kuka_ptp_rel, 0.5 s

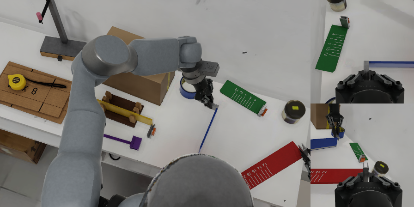R joints -92 29 32 109 23 -9 -27, 454 -288 166, 68 49 -54, 71 -63 32, 13. L joints -17 -69 97 -57 -57 9 47, 561 31 58, -4 -43 -90, -100 7 1, 13. Camera -80 18 1300, 42 15 -90, 34 -94 0

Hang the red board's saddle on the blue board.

R: PTP_REL {A1 25.19, A2 -0.72, A3 -18.41, A4 0.89, A5 -12.70, A6 -6.54, A7 -13.70}
R: GRIP(0.0)
L: PTP_REL {A1 -0.07, A2 0.11, A3 0.03, A4 -0.21, A5 0.00, A6 0.03, A7 -0.07}
L: GRIP(0.0)
